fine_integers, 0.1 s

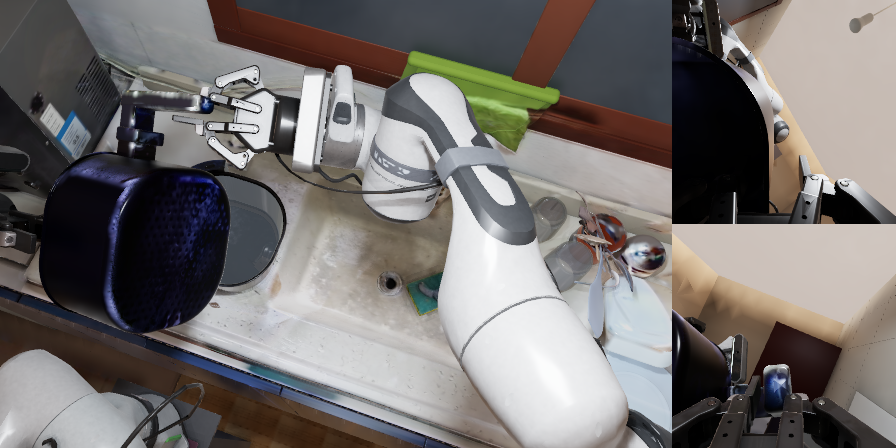R 407 249 584, -25 94 22, 90 14 40, 25. L 196 335 567, -6 -94 34, -49 32 81, 48. Camera 87 -59 1193, 35 12 -93, 32 -95 0
40743,24938,58408,-6418,-13601,-14416,2489,19619,33534,56698,11794,-3710,4114,4764

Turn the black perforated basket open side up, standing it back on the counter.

40743,24938,58409,-6421,-13604,-14416,3,19808,33530,56864,11823,-3609,4130,677
